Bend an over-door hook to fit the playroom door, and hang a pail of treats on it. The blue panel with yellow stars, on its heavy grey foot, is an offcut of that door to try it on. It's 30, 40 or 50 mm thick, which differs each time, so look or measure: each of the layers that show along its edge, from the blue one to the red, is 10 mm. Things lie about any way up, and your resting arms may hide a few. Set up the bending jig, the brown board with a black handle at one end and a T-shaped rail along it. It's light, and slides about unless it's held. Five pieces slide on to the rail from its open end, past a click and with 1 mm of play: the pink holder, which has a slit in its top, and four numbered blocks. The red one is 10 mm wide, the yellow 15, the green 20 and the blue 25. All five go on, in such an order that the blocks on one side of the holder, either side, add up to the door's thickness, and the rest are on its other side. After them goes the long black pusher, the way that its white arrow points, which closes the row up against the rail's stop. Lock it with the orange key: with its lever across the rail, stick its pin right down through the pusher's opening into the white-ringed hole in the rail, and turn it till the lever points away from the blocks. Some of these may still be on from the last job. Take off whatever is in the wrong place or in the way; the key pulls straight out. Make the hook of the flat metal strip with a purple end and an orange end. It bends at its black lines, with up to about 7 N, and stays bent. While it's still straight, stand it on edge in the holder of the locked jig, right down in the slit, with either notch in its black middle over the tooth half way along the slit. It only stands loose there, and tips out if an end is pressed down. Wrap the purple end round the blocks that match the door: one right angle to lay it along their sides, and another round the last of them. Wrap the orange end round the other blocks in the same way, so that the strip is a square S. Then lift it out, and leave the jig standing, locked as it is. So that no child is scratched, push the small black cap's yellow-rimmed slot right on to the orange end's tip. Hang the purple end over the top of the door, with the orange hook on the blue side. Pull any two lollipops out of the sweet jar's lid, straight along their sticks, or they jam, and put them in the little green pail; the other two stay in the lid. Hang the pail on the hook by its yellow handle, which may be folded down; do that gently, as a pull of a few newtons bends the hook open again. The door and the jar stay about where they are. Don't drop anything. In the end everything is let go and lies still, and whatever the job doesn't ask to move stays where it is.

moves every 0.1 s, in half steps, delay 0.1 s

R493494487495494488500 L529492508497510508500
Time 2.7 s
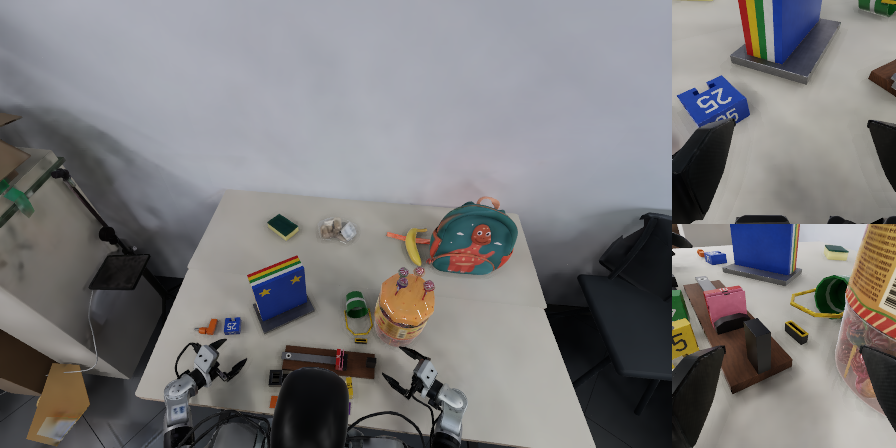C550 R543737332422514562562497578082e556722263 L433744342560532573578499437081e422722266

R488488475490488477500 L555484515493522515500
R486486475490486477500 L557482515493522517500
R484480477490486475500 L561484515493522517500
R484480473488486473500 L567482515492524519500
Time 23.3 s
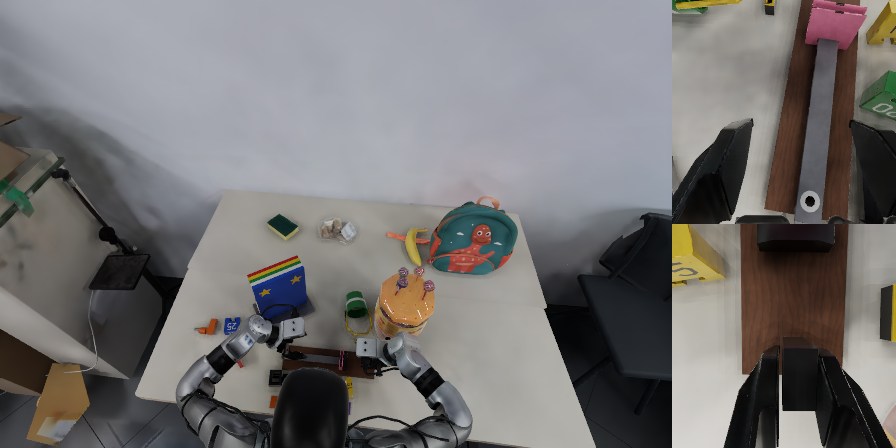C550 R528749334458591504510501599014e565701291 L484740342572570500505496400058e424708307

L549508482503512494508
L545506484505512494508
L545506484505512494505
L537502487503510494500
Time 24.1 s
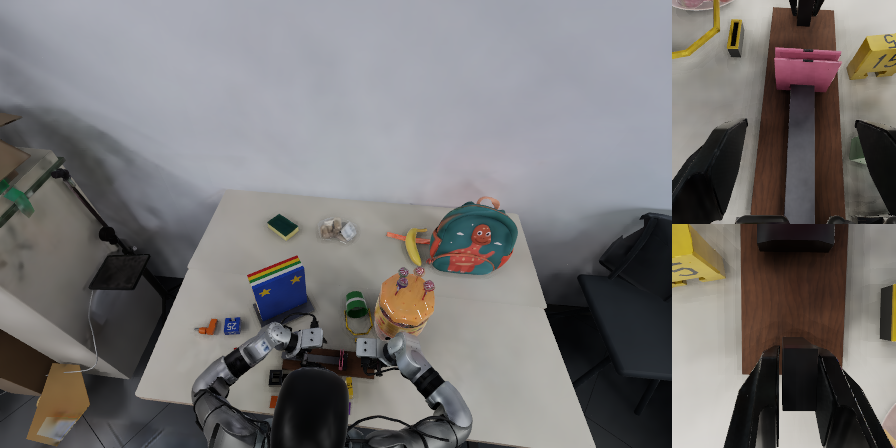C550 R528749334458591504510501599014e565701291 L497744337576565494495497400066e430713309

L521500492502506498500
L521500492502506496500
L518498495502506496500
L514496495504504498500
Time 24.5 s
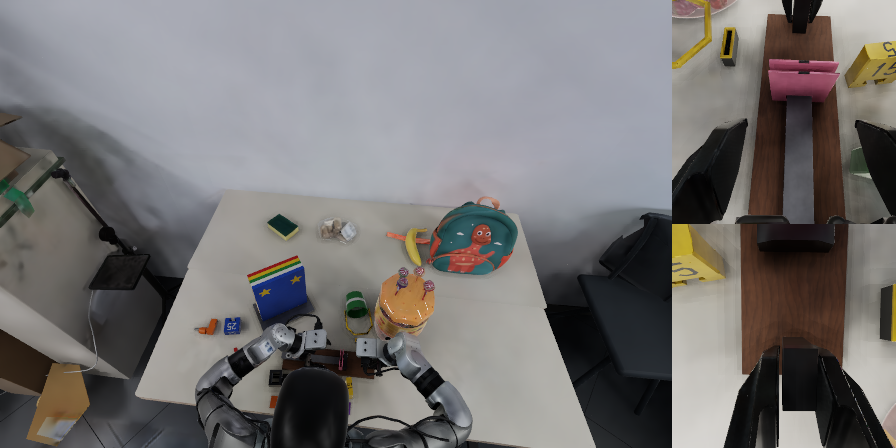C550 R528749334458591504510501599014e565701291 L500744336577564493493497400066e432714310

L508496495
L510494495
L508494495
L508496495
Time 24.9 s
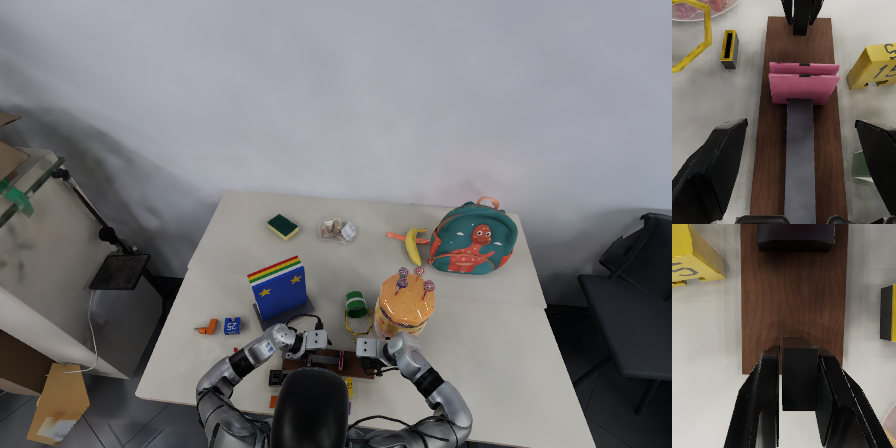C550 R528749334458591504510501599014e565701291 L500745336577564493492498400066e432714310

L506496496
L504496498
L504496500
hold
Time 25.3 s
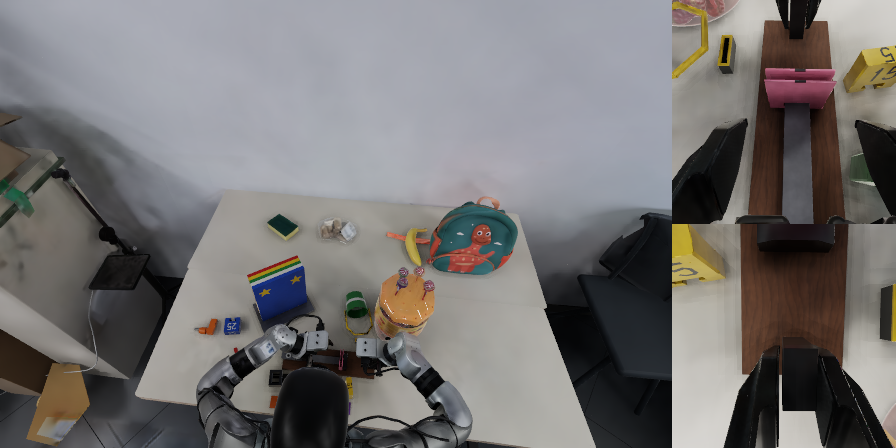C550 R528749334458591504510501599014e565701291 L501744336577564493491499400066e432714310

hold
hold
hold
L512512499
L522520498
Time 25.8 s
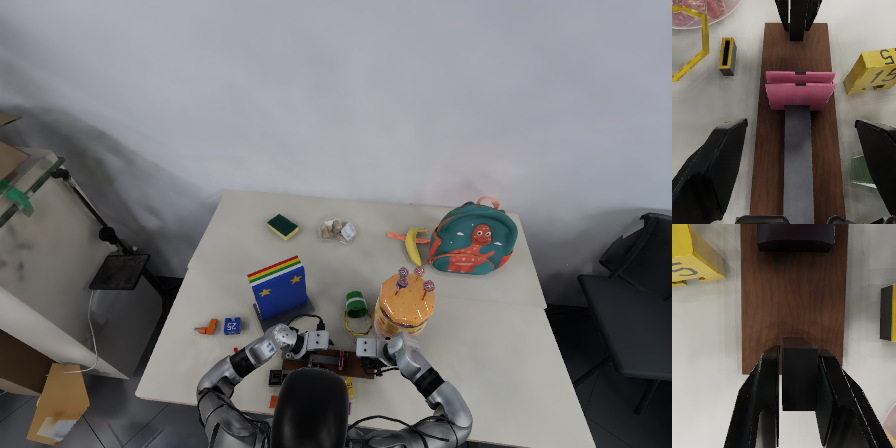C550 R528749334458591504510501599014e565701291 L501744336577563493491499400066e433714310

L526524500
L514518501
L512514501
L510512501
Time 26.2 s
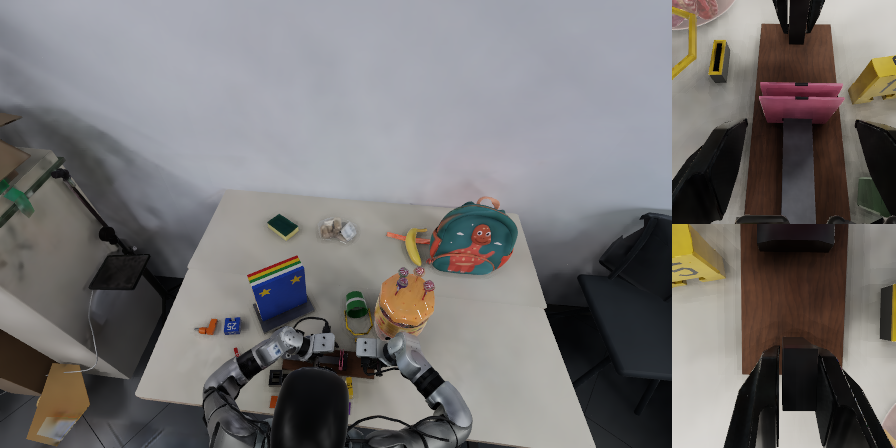C550 R528749334458591504510501599014e565701291 L505747335577563492491499400066e436716311

L514514499
L512512501
L512512501
L512512501
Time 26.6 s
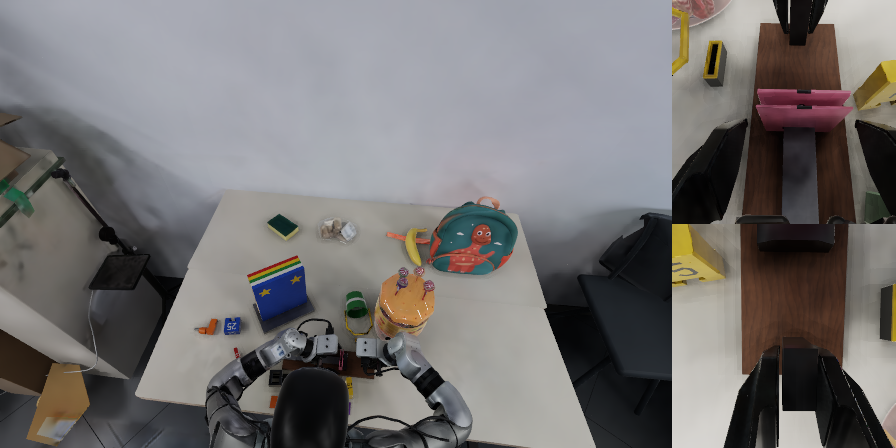C550 R528749334458591504510501599014e565701291 L507749335577564493491499400066e437717311

L510510501
L506504500
hold
hold
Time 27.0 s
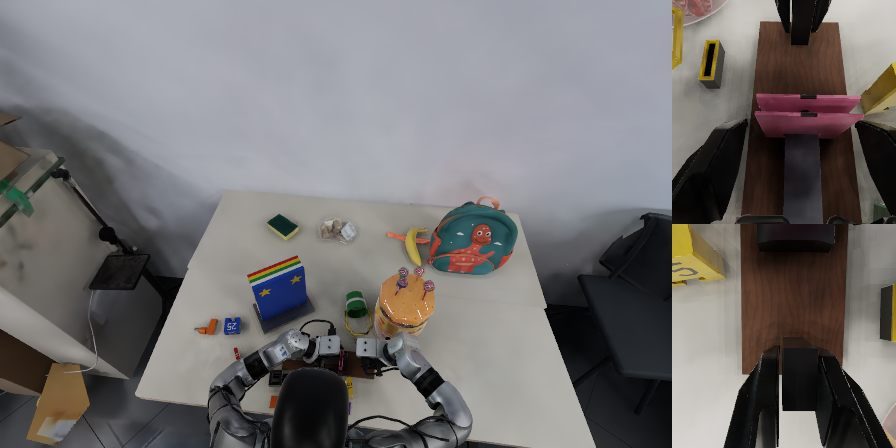C550 R528749334458591504510501599014e565701291 L509751335577564493492499400066e439718311

hold
L502500500500502500495
L502500500500502500495
L500500500500502500492
L500500500500500500492
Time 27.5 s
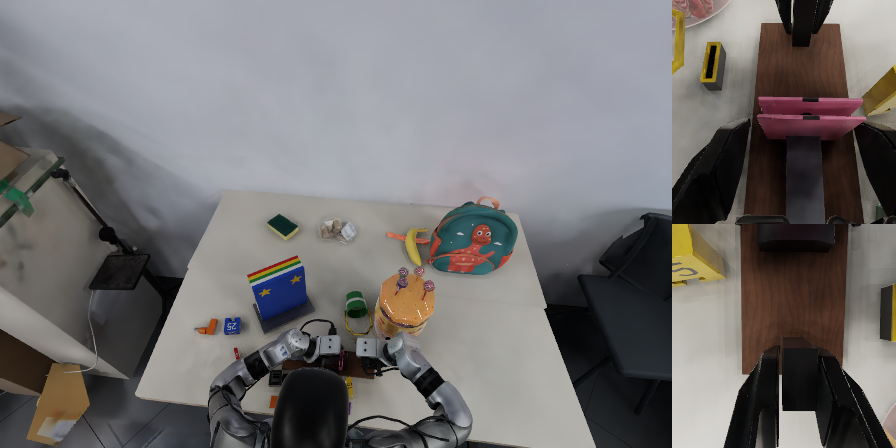C550 R528749334458591504510501599014e565701291 L509751336577564493491499400061e439718311

L500500500500500500492
L500502500500500500492
L500500500498500500492
L500500500498500500492
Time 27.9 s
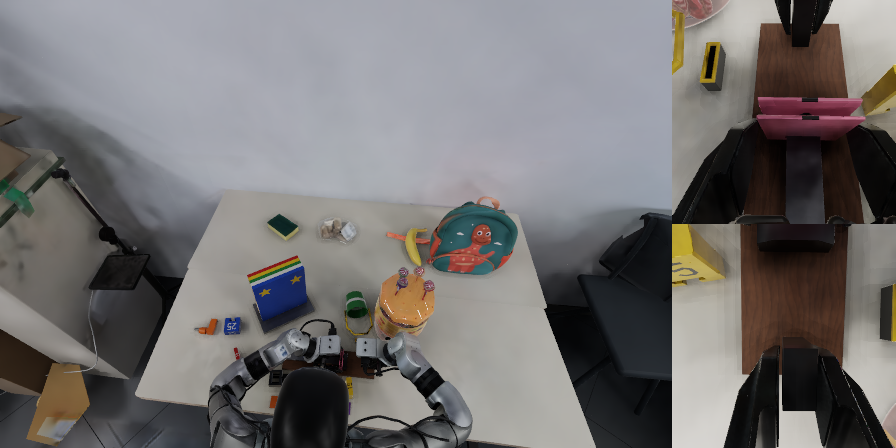C550 R528749334458591504510501599014e565701291 L509751336577564493491499400050e439718311

L500500500500500500492
L500500500500500500492
L500500500500500500492
L500500500500500500495
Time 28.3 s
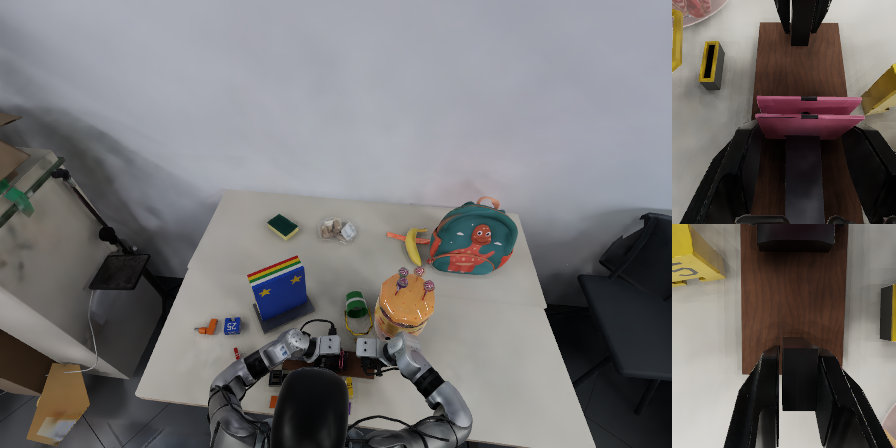C550 R528749334458591504510501599014e565701291 L509751335577564492491499400044e439718311

L500500500500500500495
L500500500500500500506
hold
hold
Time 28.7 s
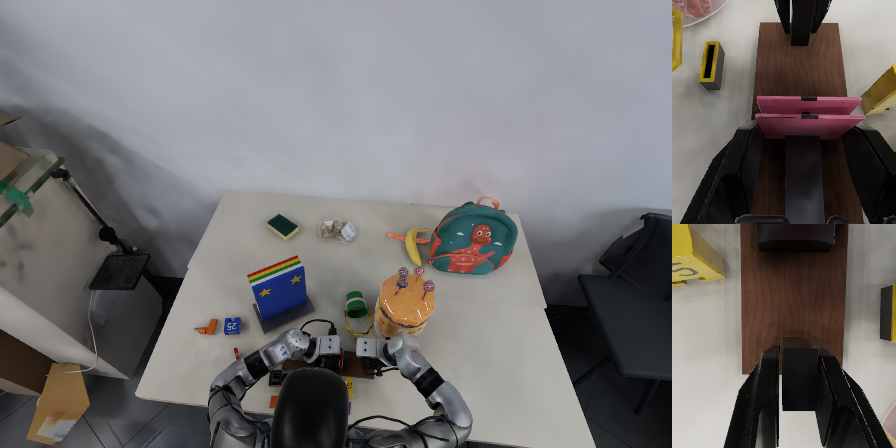C550 R528749334458591504510501599014e565701291 L509751335577564492491499400044e439718311

hold
L476500502
L452500504
L434500507
L432500508
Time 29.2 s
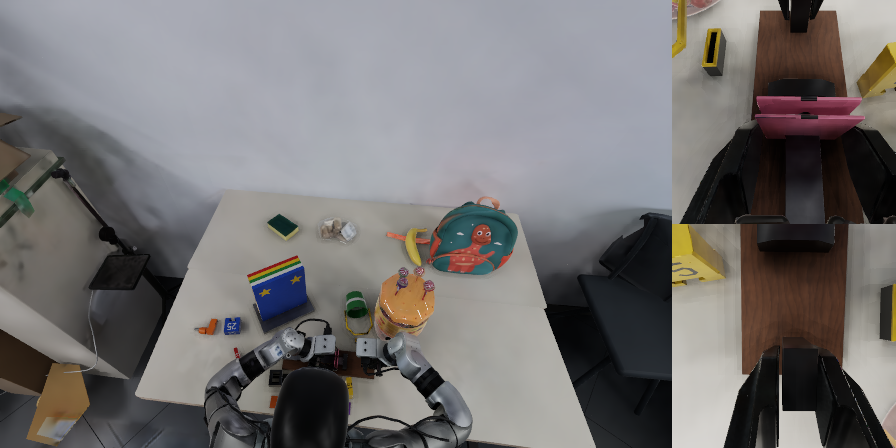C550 R528749334458591504511501599014e565701291 L504751336576564492490499400044e436717310

L432500508
L432500508
L432500508
L430500508
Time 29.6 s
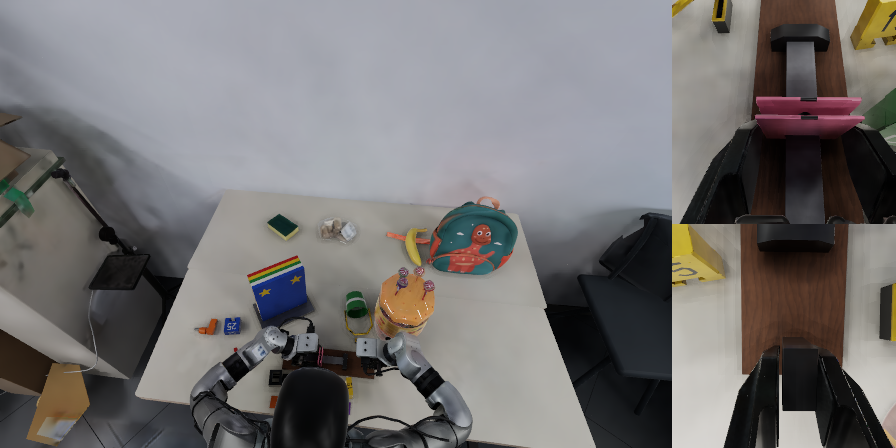C550 R528749334458591504511501599014e565701291 L493751337576564492490500401044e428715306

L430500508
L430500508
L430500508
L428502508
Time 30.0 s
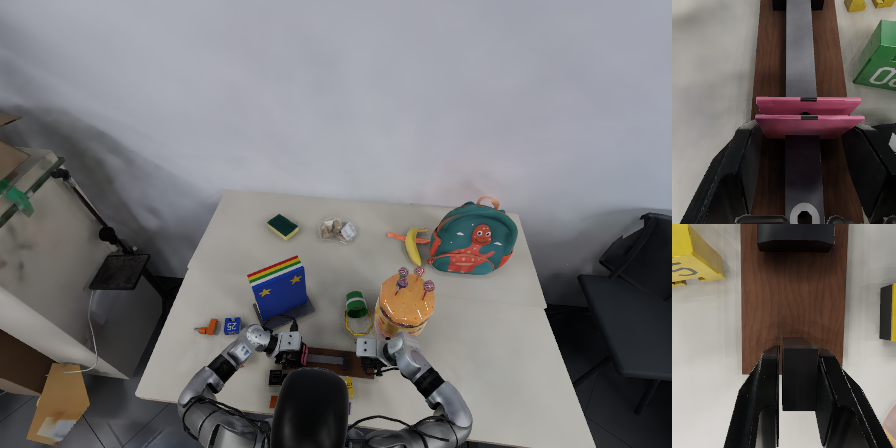C550 R528749334458591504511501599014e565701291 L480751338577564492490500401044e423713303

L432502508
L438502507
L446502506
L464502505
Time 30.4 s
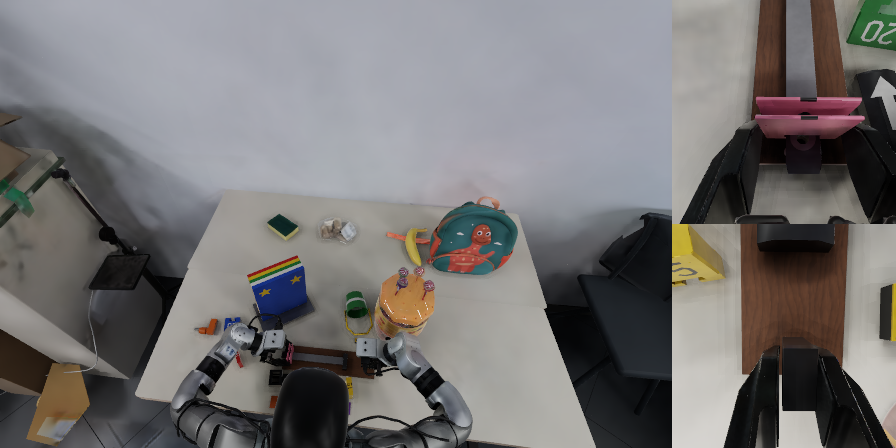C550 R528749334458591504511501599014e565701291 L471751339577563492489500401044e421711301

L470502502
L468502503498494502500
L468502505498494502500
L470502502
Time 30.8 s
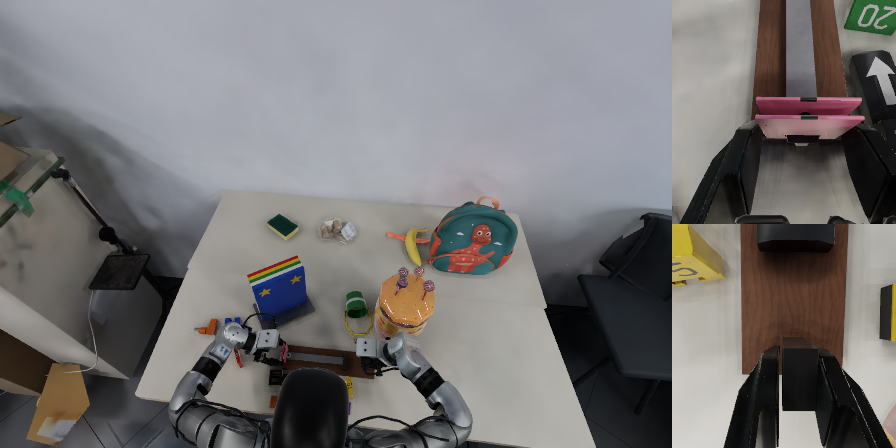C550 R528749334458591504511501599014e565701291 L467751340577563492489500401044e420711300

L472502502
L472502502
L474500502
L480500502
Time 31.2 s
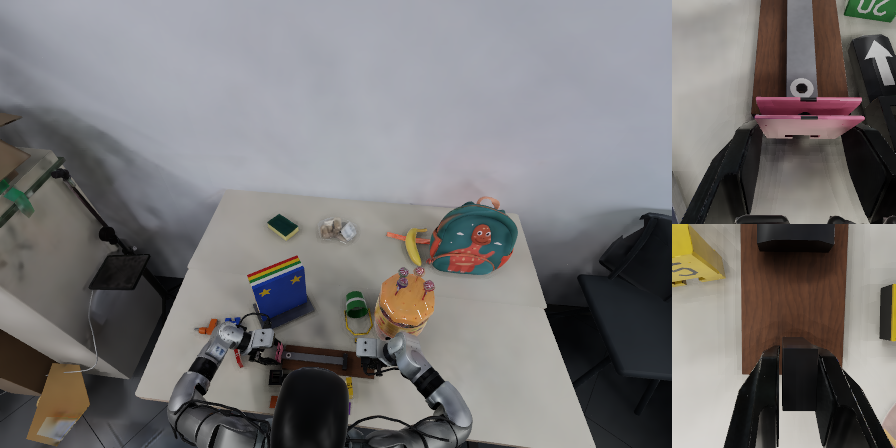C550 R528749334458591504511501599014e565701291 L464751340577564492490499400044e420710300

L486498501
L492498501e494488500
L492498501e494488500
L494500500
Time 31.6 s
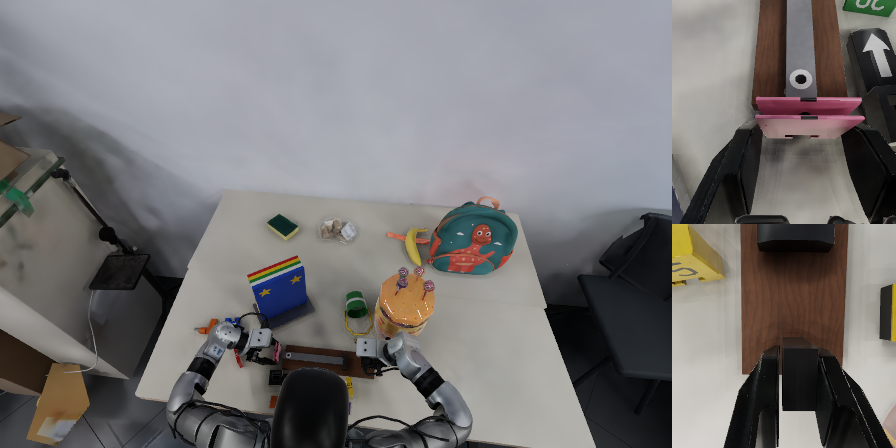C550 R528749334458591504511501599014e565701291 L462751340576564492490499400044e419710300

hold
L496500500
hold
hold
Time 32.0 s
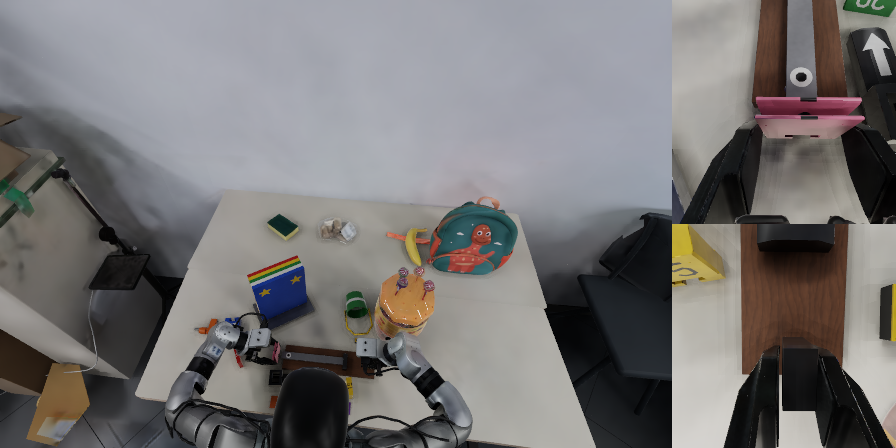C550 R528749334458591504511501599014e565701291 L462751340577564492491499400044e419709300

hold
hold
L490474495500500500490
L481448490
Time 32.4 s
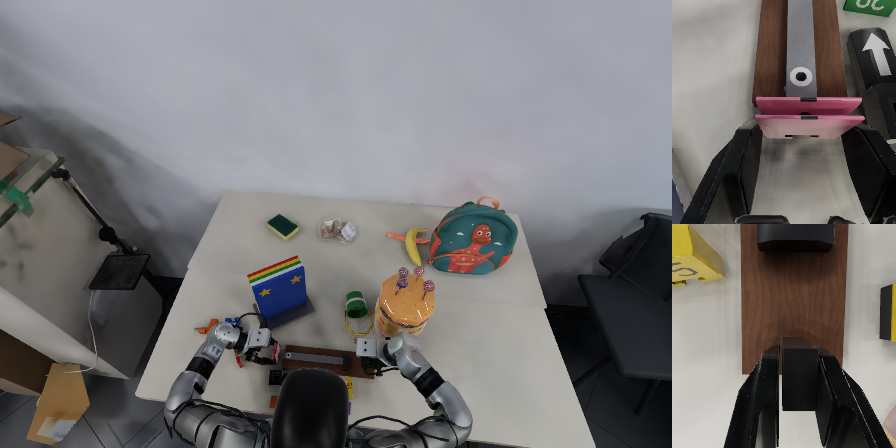C550 R528749334458591504511501599014e565701291 L461750340577564493492499400044e417707298

L467430463502500500490
L461428441
L458450431504502500490
L467464441508504495490
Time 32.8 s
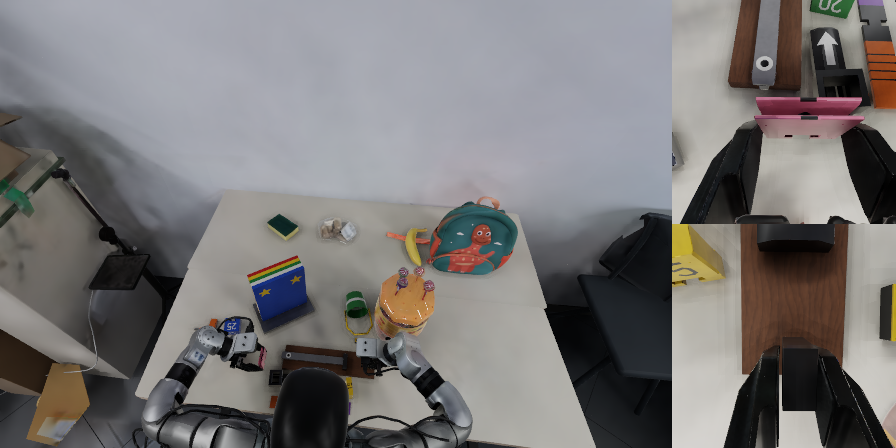C550 R528749334458591504511501599014e565701291 L453742332575566492493496400044e412699292

L470480450508502495490
L468496454508502495490
L466512457508502495490
L466520459508502495490
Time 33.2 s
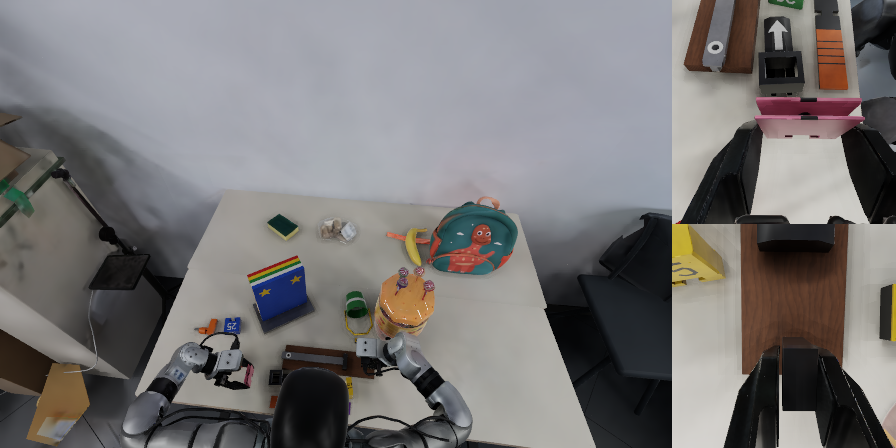C550 R528749334458591504511501599014e565701291 L447741320575565491492496400044e409691284

L469528470506500498490
L478530480
L482534481
L482534479
